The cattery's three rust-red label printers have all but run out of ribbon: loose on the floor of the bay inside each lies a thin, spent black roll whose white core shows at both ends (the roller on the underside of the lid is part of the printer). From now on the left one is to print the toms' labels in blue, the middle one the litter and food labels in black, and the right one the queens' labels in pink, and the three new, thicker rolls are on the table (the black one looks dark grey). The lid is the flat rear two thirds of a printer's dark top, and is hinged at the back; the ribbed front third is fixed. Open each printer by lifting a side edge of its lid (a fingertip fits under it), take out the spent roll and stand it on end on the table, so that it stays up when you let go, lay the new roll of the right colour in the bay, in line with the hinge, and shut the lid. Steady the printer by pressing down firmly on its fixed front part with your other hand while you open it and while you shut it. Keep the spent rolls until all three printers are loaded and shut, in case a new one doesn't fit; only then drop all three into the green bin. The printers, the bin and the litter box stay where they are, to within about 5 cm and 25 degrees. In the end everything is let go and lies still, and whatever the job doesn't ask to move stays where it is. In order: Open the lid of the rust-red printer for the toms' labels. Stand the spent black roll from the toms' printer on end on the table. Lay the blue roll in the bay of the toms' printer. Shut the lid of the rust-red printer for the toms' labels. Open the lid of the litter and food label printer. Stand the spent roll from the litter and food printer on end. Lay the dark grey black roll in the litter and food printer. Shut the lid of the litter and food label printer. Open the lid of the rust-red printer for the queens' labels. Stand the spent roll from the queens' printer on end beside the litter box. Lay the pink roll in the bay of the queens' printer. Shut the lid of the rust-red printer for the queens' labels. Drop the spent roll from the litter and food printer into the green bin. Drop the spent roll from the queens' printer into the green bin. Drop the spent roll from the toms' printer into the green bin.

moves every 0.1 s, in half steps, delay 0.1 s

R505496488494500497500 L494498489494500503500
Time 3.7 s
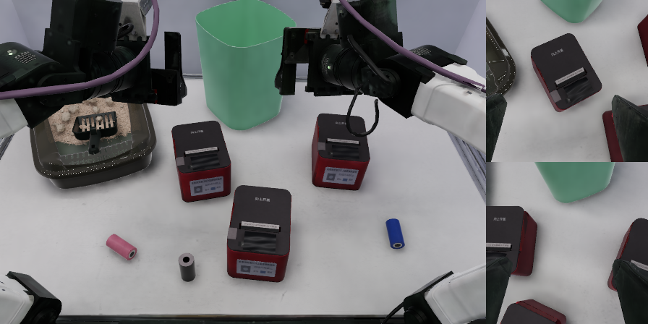C546 R525605402469543585595515527092 L466601390529543586596489474091

R511494477490502493500 L489496479488502508500
R517486458483504489500 L480492460479502513500
R524470445478506488500 L477478446474504516500
R531458428474508484500 L469472430468506520500
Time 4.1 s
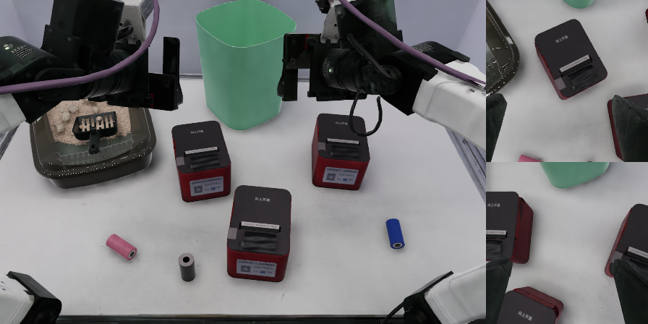C546 R526607399471550582596513526092 L464602387526550583596492474091

R541464418468512478500 L463480422460506523500
R539480432471512481500 L472494433465506520500
R540494434470512480500 L475504439467506518500
R540506439470512480500 L480508443471506517500
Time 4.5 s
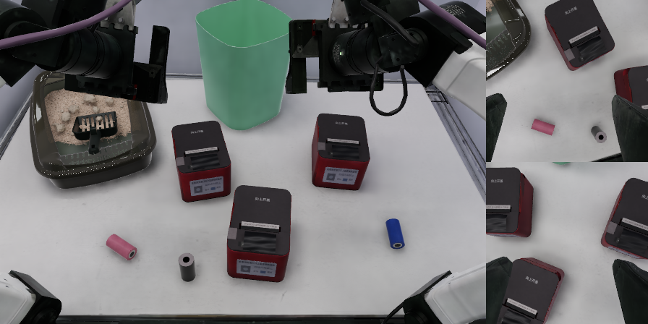C546 R529599389475560576597510524092 L459598379522563575597497474091

R538502442472512480500 L483500448474506514500
R530494457481510485500 L490492461483504509500
R530492462484510485500 L492492468487504505500
R526492469487508488500 L495492473490504505500
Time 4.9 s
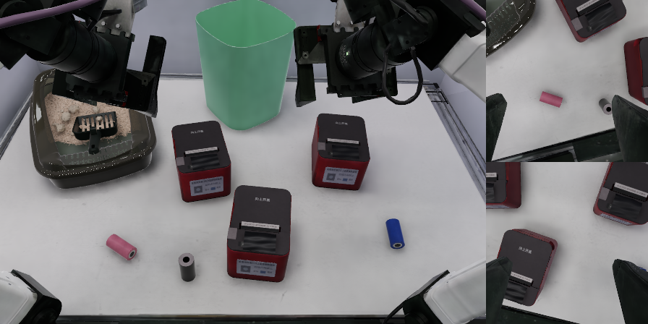C546 R532600382481570569598506521092 L457599374518572567596501473091

R523490472488508489500 L498490479493504502500
R520490475491508489500 L501486484494502500500
R519490477493508490500 L502488486
R519490480493506490500 L505486488
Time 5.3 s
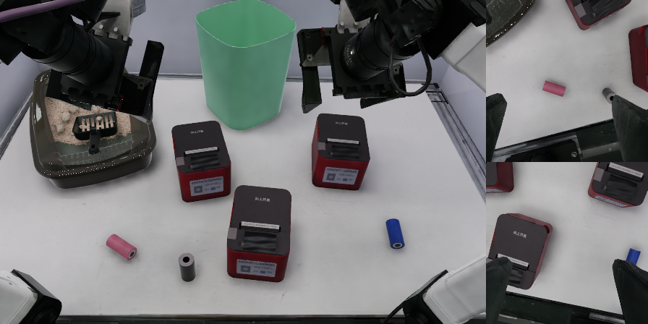C546 R534600378485576564598503519092 L455599371516576563596502473091

R518488481494506492500 L505486491
R518488484494506492500 L507486493
R515488490498506493500 L507484496
R511492494500506494500 L507484496
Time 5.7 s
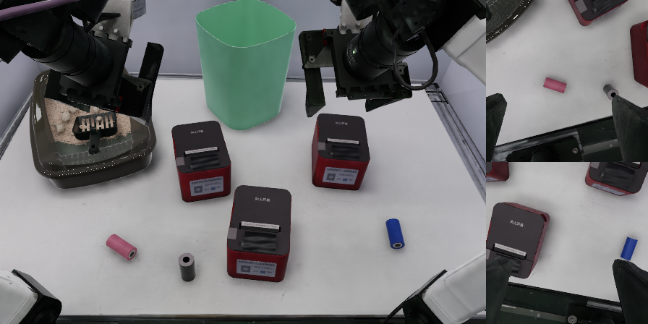C546 R535599375488579561598502518092 L455599370516576563596503472091

R510492498501506496500 L506486497
R508490500501506496500 L504494498
R509490503503504497500
R509490503503504497500
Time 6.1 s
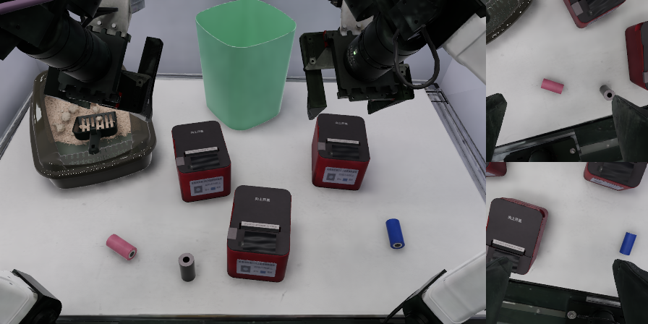C546 R536599374489580559599501517092 L456597370517576563596501472091

R509492503
R506492503
R503496503
hold
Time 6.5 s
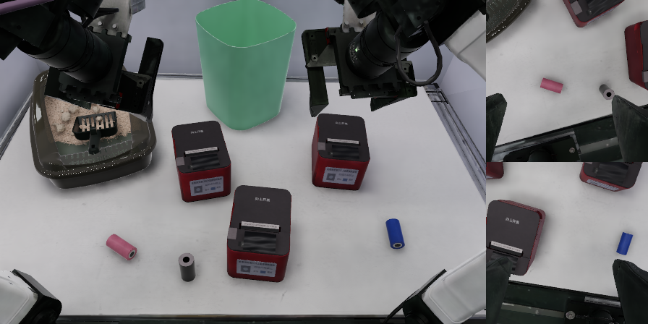C546 R537598374490579561599500516092 L456598370518576563596501472091

hold
hold
R486514506499498499495 L500506503503504503500
R472524512497496500495 L499510507507508507500
R453542521496494499488 L500520511513514509500
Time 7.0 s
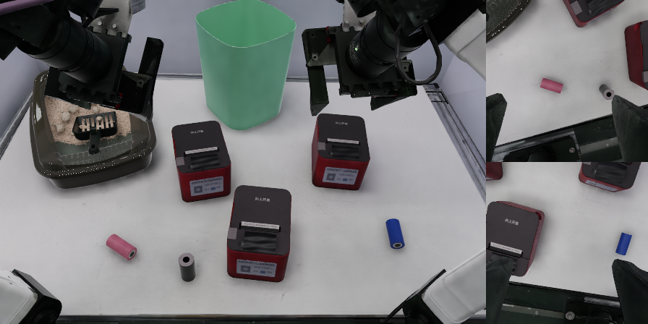C546 R537598375491579560599499516090 L456598370518576563596501472091

R436556531493492499491 L499528516519520512500
R437554532496492499493 L498524517520518511500
R433554536496492502488 L498518523526520510492
R433552536497492503489 L500518527530520512492
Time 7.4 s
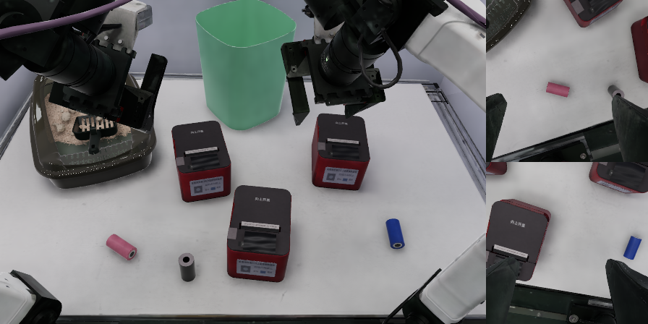C546 R529606377491582556598497520078 L456602370519574564593506465090

R426554538499492504492 L500524530530522515494
R439546530499492504500 L500516527526518513500
R437548529497492506489 L498512531527518512500
R435548529497490506489 L498514531529518513500
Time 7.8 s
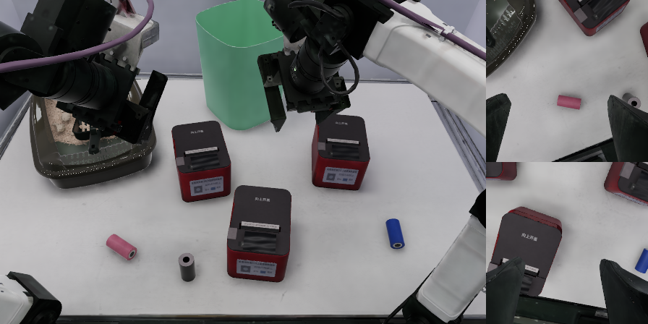C546 R521613382491584554597496523067 L456606372523569569589514457084

R423556532495490506492 L497524530530520515500
R434548524495490506500 L497514527526516510500
R433546525495490506488 L497512530527516512492
R429538527497490509488 L498512531529518510492
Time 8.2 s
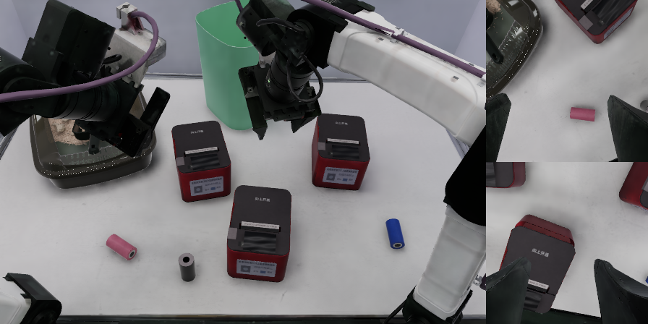C546 R513622386491586550596495526057 L456610374526564573584523450083

R418540533497488509492 L498524531530522515495
R429532527497488509500 L498516526526516510500
R429534527496488510489 L498512528526518510500
R429534527496488510489 L501512531527518509500
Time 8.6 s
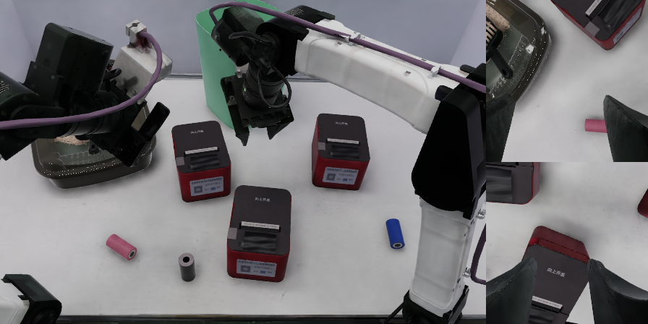C546 R505630390491588547595494529046 L456614376529558576577533446076

R418536533496486510492 L498522531530522512500
R431532524497488509500 L499518524524518509500
R434538521496486507493 L501516528529522510492
R436540522496486507493 L503516532534526510492
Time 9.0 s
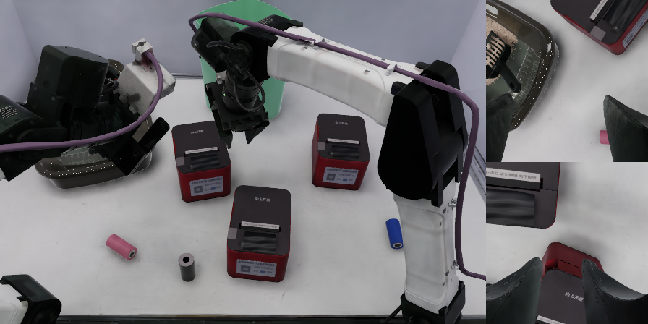C546 R497637394489589544595496532036 L456618378533553578571542443075

R440526523499488507495 L501518528531522510494
R448534517499488507500 L500524530534526513500
R462538508497488506500 L507520534539532514500
R471532508499490507500 L503528538544536517493
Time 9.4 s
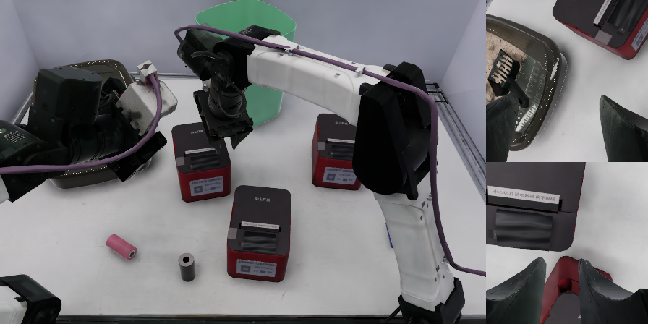C546 R490643397488590542594496534031 L456623381538547580562552440069

R476536508500490506500 L504530537546538518493
R482532502499492504500 L508524538550540519491
R489528498497492503500 L513516536553542517495
R489518498497492503500 L513516536554544518493
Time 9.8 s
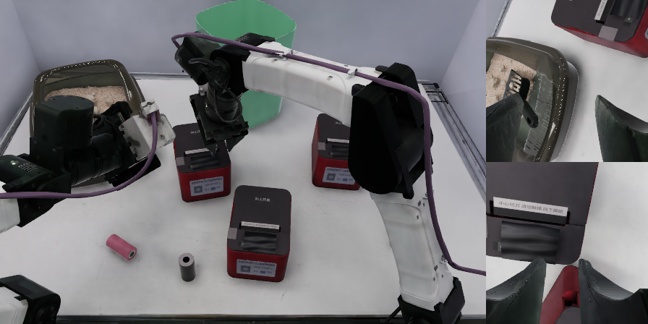C546 R488646399486589543594497535031 L454632385546539579547565440060

R490514496499492504500 L512518534553544519500
R491514495497492503500 L514516532553546519493
R493514493497492503500 L515514531556546519500
R493508496497494503500 L514512526557546518493
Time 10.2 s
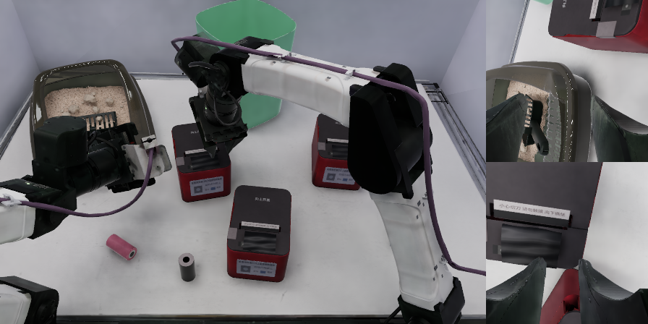C546 R488647399486589543593498536031 L454640390557532576530578445052

R494502497 L514510524559546519500
L513504521560546518494
L512500519563546518500
L510502515563546518494
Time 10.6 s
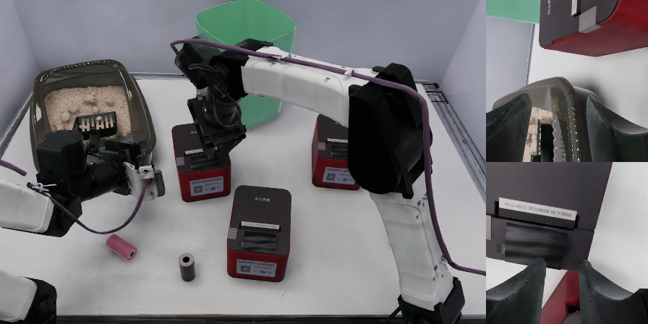C546 R487648398483589542593500538031 L455649396568526569513588454045

L512502511562546519500
L512496508560544518494
L512488508559542516500
L519478515553536514500
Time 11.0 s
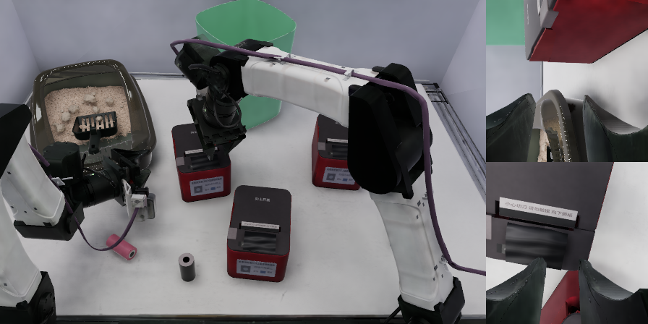C546 R487648398483589541592500538031 L455656398578521559499595468039

L524476512544532511500
L524476503533524506500
L523482499521518503500
L521490495513514501500
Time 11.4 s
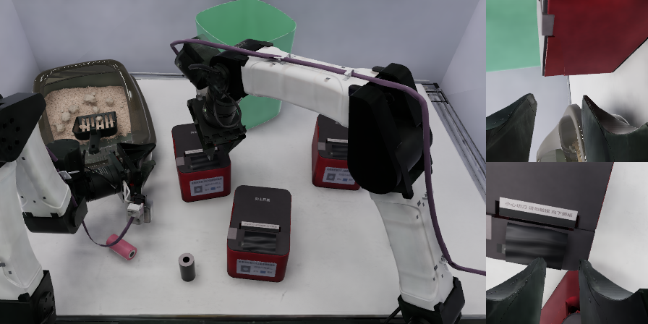C546 R487648398483589541592500538031 L458655402584515552492599486037

L521494498510512501500
L524496498507512501500
L523498496506512500500
L523498496506510500500
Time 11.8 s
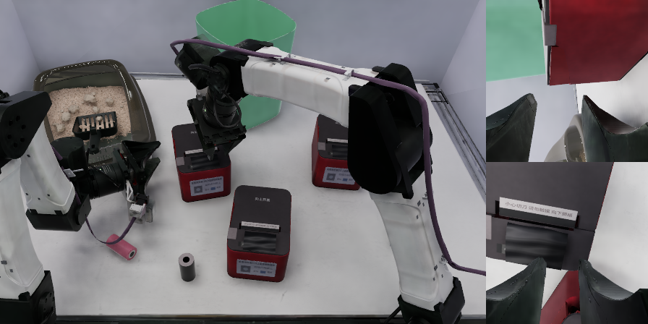C546 R487648398483589541592500538031 L460654403586513549491599490037

L520500496504510501500
L515500495503508500500
L508498494504506501500
L505502491
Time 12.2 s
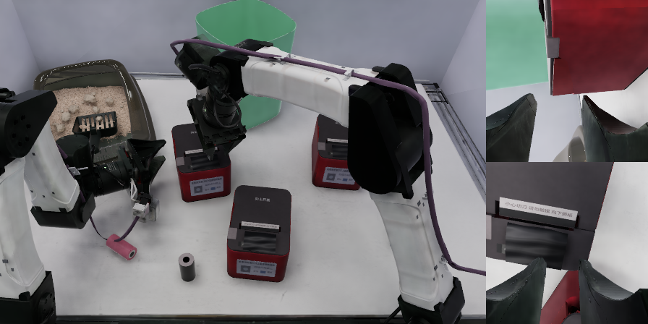C546 R487648398483589541592500538031 L463654404587512547491599492037

L504502490
L504502490
L504502490
L503502491
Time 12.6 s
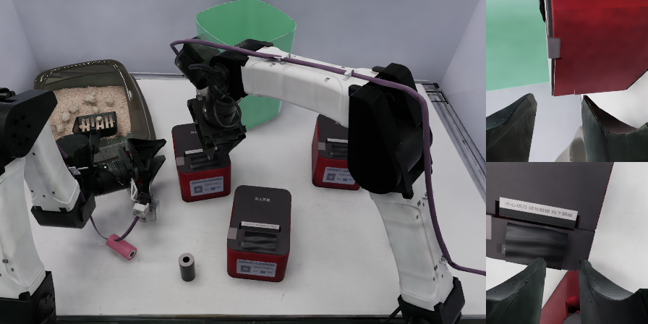C546 R487648398483589541592500538031 L463654404588512547490599492037

L503504491
L501504493
L500504494
L500504497
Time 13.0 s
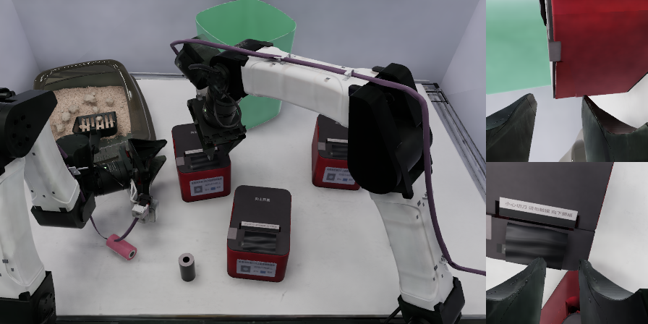C546 R487648398483589541592500538031 L463654403588512545490599494037

L500504497
L500504497
L500504497
L500504497
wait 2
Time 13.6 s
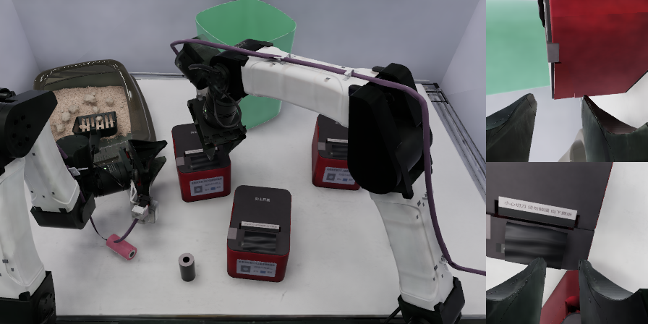C546 R487648398483590541592500538031 L463654403588512545490599493037

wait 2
R499508499
R497516497
R497522500
R492518503
R489514506504500504500
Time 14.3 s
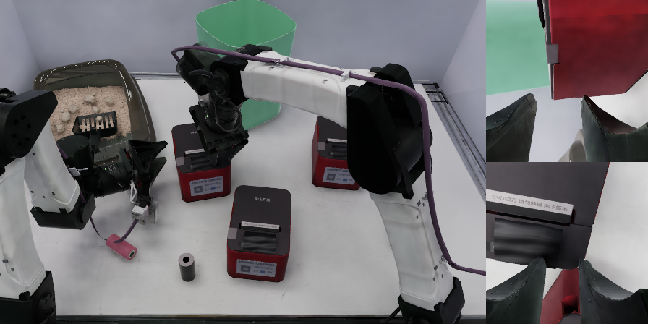C546 R489652397486591539592498538031 L463654402589512545490599493037

R489514506503500503500
R496526502499500499500 L506496503501502499500
R500540497496500496500 L514494502
R505552491491500492500 L517492505503504500500
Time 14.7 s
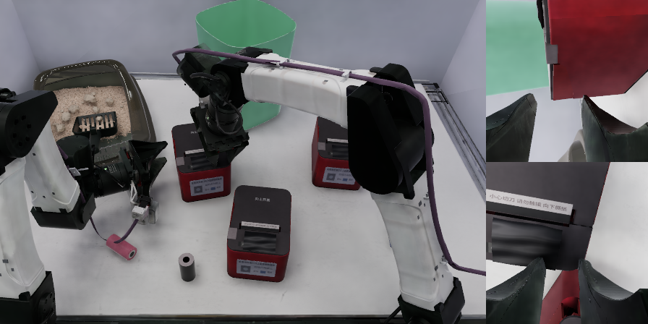C546 R489652396486591540592498538031 L464654402589512545490599493037

R510562490490500488500 L517490508504504498500
R512570487488500486500 L512488514
R515576484487500485500 L509488517504502498500
R516580482485500484500 L508484518507502498500
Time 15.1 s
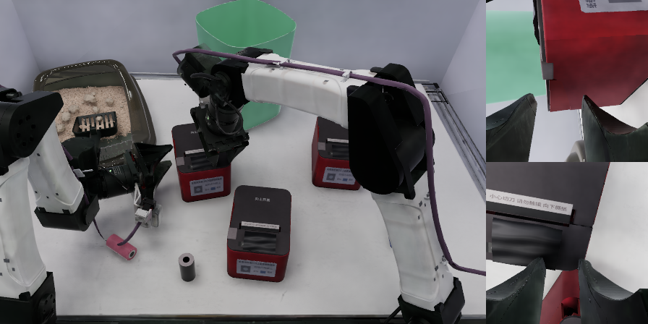C546 R489652396485591540593498538031 L466655401590513542489599492037

R521586481482500481500 L508482521507500498500
R522590479481500479500 L509486519507502498500
R525596476479500478500 L512486519507502498500
R526600475479500478500 L513486521507502498500
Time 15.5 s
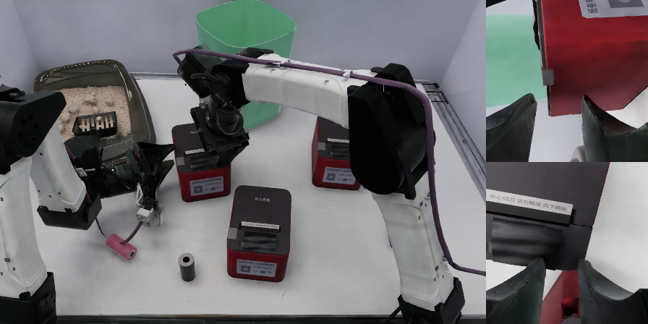C546 R489652396485590540593498538031 L467655401590513541489599493037

R526600475478500477500 L509484519507502498500
R526600475478500477500 L505482518507500498500
R526600475479500478500 L505482518507500498500
R526600475479500478500 L505482518507500498500
R526600475478500477500 L505482518507500498500
R526600475478500477500 L505482518507500498500
R526600475478500477500 L505482518507500498500
R526600475478500477500 L505482518507500498500
R526600475478500477500 L492482514504498498500
R526600475478500477500 L481480509504496498500
R526600475478500477500 L478480509504494498500
R526600475478500477500 L475480504504494498500
R526600475478500477500 L470480502503494500500
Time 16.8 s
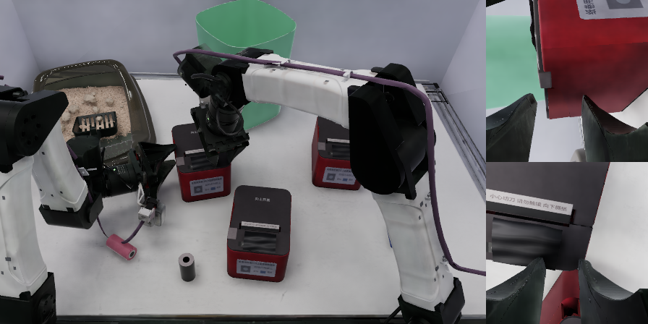C546 R489652396485590540593498538031 L468656402590513541489599492037

R526600475478500477500 L469478501504494498500
R526600475478500477500 L472476501504494498500
R526600475478500477500 L477480498
R526600475478500477500 L489480500
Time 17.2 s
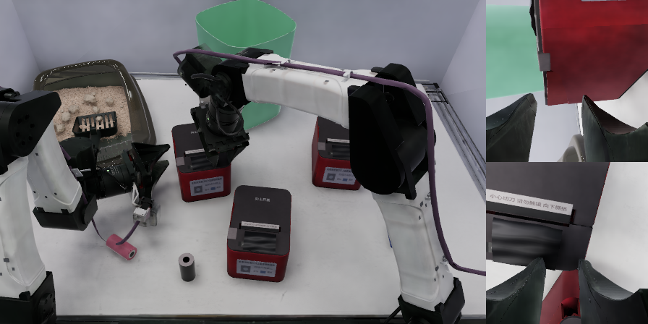C546 R489652396485590540593498538031 L464656401589513544490599491037

R526600475478500477500 L499478504
R526600475478500477500 L500478506
R526600475478500477500 L499478504
R526600475478500477500 L493478507
R526600475478500477500 L495478506
R526600475478500477500 L495478506
R526600475478500477500 L496478507
